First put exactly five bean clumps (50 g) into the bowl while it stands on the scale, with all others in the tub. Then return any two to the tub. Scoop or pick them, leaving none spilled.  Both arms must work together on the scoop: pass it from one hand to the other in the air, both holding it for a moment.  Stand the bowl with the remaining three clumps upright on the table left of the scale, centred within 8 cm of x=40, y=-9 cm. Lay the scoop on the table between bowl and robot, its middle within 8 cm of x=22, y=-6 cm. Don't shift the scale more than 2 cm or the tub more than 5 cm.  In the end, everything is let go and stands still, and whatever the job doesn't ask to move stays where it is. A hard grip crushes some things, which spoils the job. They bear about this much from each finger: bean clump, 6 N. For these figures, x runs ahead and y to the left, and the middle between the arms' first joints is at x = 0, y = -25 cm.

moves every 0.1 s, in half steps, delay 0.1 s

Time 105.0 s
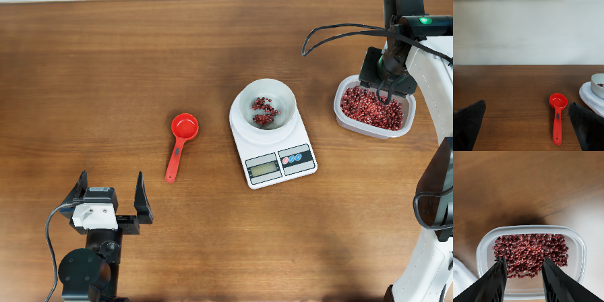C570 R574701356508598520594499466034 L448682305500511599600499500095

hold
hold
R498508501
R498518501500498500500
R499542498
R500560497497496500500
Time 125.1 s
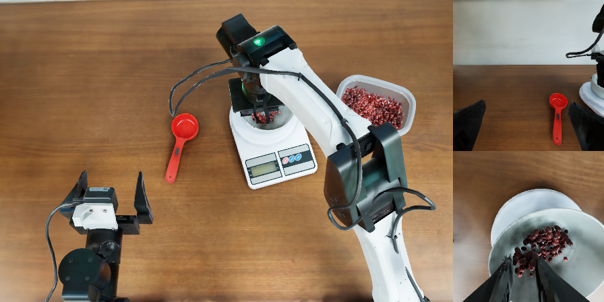C570 R512709347501599510599498513021 L448682305500511599600499500095

R495494494
R495492494501502502514
R495490494501502502511
R493488495503500503505
R495488497
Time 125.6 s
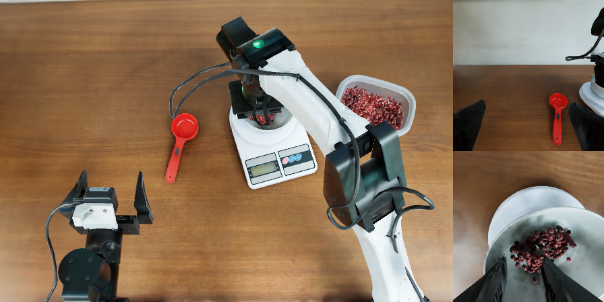C570 R512711347501600509599498513032 L448682305500511599600499500095

R496488495
R495488494
R495488494
R495486497
R495484497
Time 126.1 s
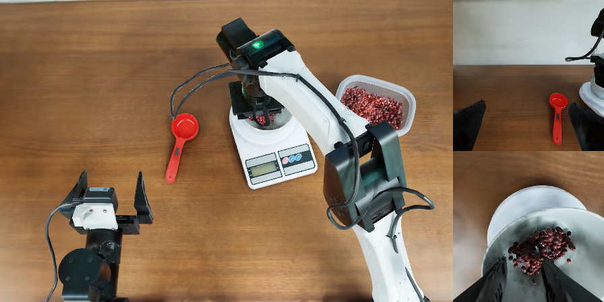C570 R512711346501600509599498513032 L448682305500511599600499500095

R493484495
R495484497
R495484497
R495484497
R495484497
R495484497
R491460502504500505500
R488436507508500506500
R502384514515502508527
R520346517520506512527
R539370506515504508513
R551400496511504507500
R551432496505504503500
